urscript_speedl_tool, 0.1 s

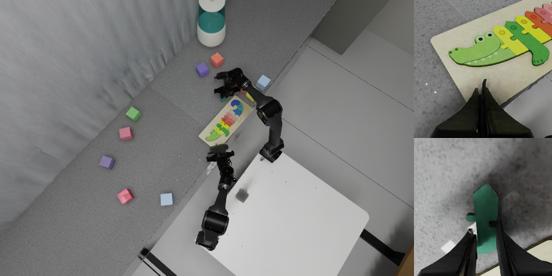R 96 1346 632, -19 98 3, 97 18 16, 20. L 52 1348 327, -23 63 74, 97 5 25, 0. Camera 1365, 0 96 27, 100 0 0

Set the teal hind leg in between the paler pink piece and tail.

speedl(in_tool([0.000, 0.000, 0.000, 0.00, 0.00, 0.00]), a=5) # right
rq_move(218) # right
speedl(in_tool([0.000, 0.000, 0.000, 0.00, 0.00, 0.00]), a=5) # left
rq_move(255) # left
